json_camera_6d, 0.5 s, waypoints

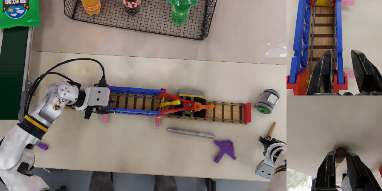R 407 148 827, 19 -20 96, -91 -40 9, 14. L -96 36 772, 71 25 66, -9 96 -27, 23. Camera 850, 0 -26 -97
{"right": {"position": [0.407, 0.148, 0.827], "rotation": [-0.367, 0.893, 0.260, -0.911, -0.402, 0.092], "gripper": 0.014}, "left": {"position": [-0.096, 0.036, 0.772], "rotation": [0.699, -0.133, -0.703, -0.089, 0.959, -0.269], "gripper": 0.023}}

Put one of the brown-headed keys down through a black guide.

{"right": {"position": [0.412, 0.143, 0.803], "rotation": [-0.374, 0.888, 0.267, -0.907, -0.410, 0.096], "gripper": 0.000}, "left": {"position": [-0.095, 0.035, 0.772], "rotation": [0.699, -0.131, -0.703, -0.089, 0.960, -0.267], "gripper": 0.024}}
